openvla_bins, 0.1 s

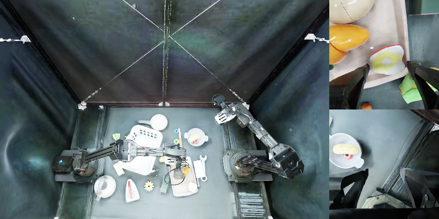R 337 66 1146, -9 32 94, 86 -45 24, 54. L 62 341 1200, -13 55 82, -99 -7 -11, 60. Camera 1247, 2 -45 -89

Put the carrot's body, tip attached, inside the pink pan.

128 128 128 128 128 128 229 131 125 120 129 129 129 255
